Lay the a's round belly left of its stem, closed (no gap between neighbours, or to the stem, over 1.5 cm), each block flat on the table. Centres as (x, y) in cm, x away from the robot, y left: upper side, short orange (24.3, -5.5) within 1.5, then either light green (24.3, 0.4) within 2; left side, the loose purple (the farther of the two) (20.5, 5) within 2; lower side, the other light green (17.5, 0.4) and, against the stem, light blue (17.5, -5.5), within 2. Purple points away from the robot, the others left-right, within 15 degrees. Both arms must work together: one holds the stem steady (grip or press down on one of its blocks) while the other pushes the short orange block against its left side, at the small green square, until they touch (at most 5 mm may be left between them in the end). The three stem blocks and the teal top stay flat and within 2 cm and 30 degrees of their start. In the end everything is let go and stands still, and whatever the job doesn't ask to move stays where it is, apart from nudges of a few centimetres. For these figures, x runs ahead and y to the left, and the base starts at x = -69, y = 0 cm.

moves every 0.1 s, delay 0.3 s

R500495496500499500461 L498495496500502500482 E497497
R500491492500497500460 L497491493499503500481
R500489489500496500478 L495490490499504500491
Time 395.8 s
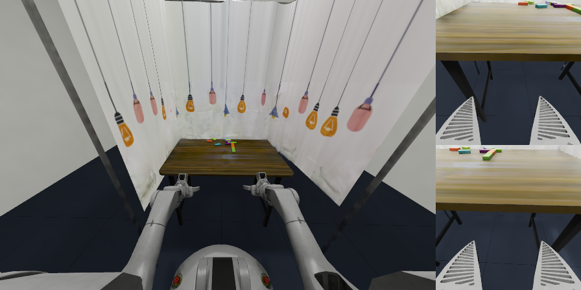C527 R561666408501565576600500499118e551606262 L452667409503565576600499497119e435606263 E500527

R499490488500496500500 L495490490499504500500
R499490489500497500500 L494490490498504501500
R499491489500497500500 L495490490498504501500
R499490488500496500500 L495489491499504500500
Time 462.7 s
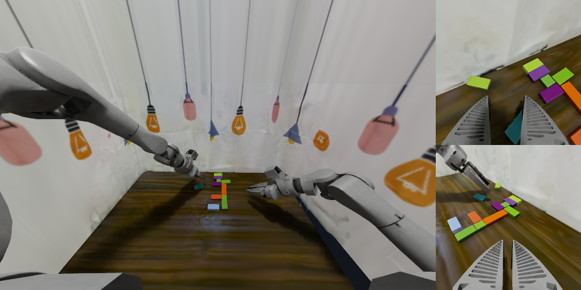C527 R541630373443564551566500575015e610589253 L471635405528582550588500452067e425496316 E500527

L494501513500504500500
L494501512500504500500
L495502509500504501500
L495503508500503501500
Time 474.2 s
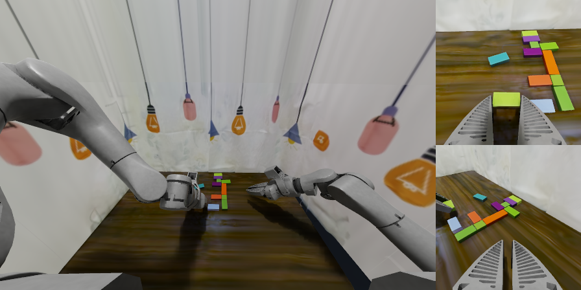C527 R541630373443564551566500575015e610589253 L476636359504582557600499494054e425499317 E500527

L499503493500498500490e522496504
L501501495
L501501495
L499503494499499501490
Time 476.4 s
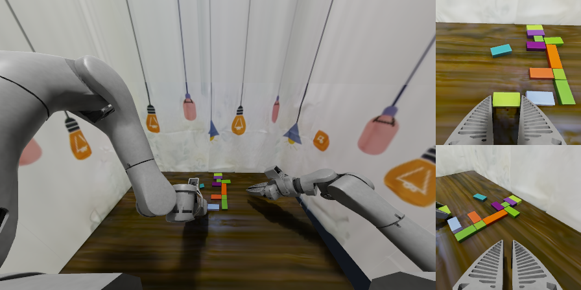C527 R541630373443564551566500575015e610589253 L477640355499582557600500502054e445498321 E500527

L505503500e513500500
L506502501
L507501501
L504501500
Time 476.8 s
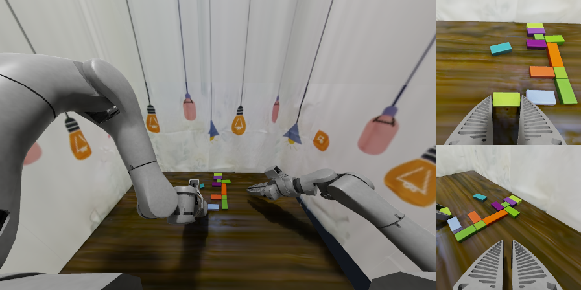C527 R541630373443564551566500575015e610589253 L477642354499582557600500502054e447499322 E500527

L503501500
L504501500
L505501500e509500500
L504501500e509499499
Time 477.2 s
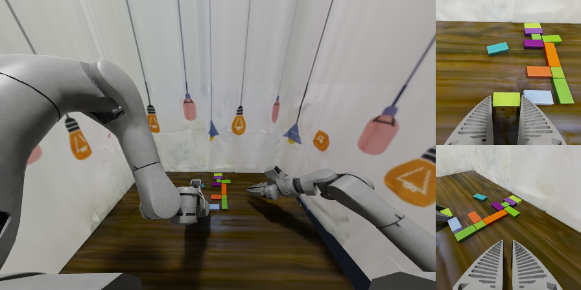C527 R541630373443564551566500575015e610589253 L479642355500582557600500501054e450499322 E500527

L505499501
L503499501
L502500501
L502500501
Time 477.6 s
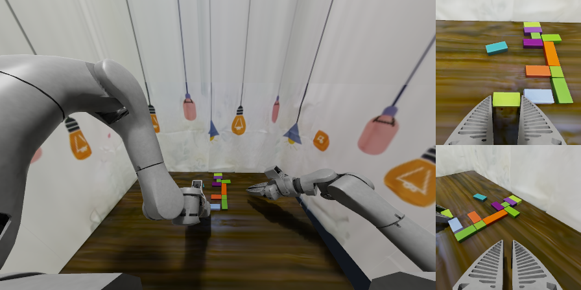C527 R541630373443564551566500575015e610589253 L480643354499582557600500502054e452499322 E500527

L502500501
hold
hold
hold
hold
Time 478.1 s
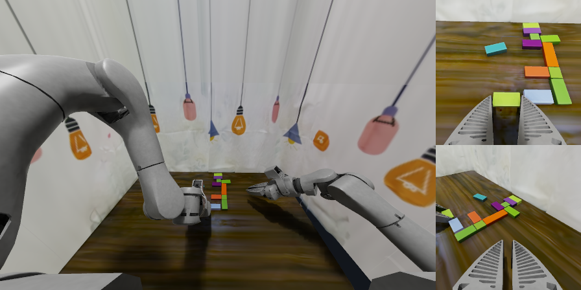C527 R541630373443564551566500575015e610589253 L480642355499582557600500502054e452499322 E500527

L500500499500500500514
L500500499500500500514
L500500499500500500511
hold
hold
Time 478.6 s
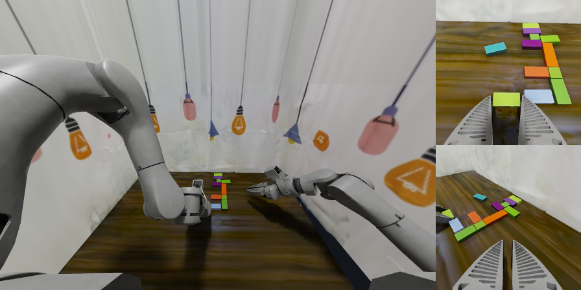C527 R541630373443564551566500575015e610589253 L480642355499582557600500502060e452499322 E500527

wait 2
L500494500
L500488500
L499484501
L498488501
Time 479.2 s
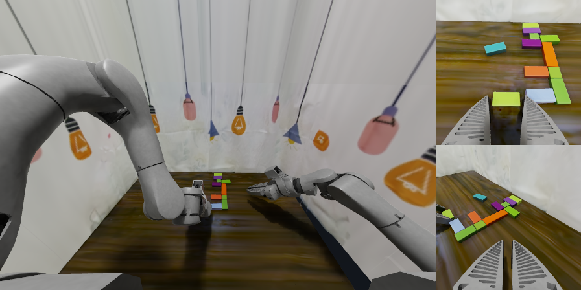C527 R541630373443564551566500575015e610589253 L480642354500582557600500501066e452499322 E500527

L499492506
L501495511
L503495515
L503496513
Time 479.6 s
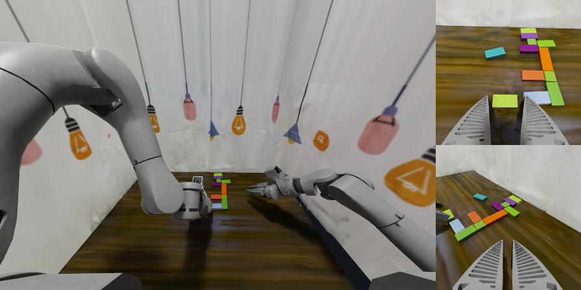C527 R541630373443564551566500575015e610589253 L481637355500582557600499501066e450494320 E500527

L503497513
L504499514
L504500515
L504500515
